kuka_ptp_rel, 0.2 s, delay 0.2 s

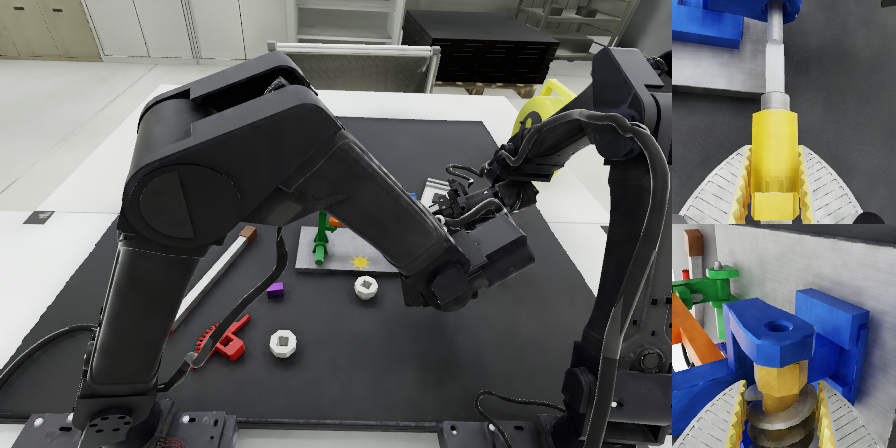R joints -2 124 74 -46 -60 -7, 365 -135 73, -1 86 -51, 0 -51 -86, 27. L joints -69 117 69 -13 -36 -68, 242 -130 74, 69 -18 -70, 1 -97 26, 18. Camera -155 38 522, 76 -1 -65, 2 -100 4

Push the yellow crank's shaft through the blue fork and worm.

R: PTP_REL {A1 0.00, A2 0.04, A3 0.00, A4 0.00, A5 -0.11, A6 0.00}
R: GRIP(0.0)
L: PTP_REL {A1 0.58, A2 0.49, A3 0.62, A4 0.23, A5 0.26, A6 0.59}
L: GRIP(0.0)
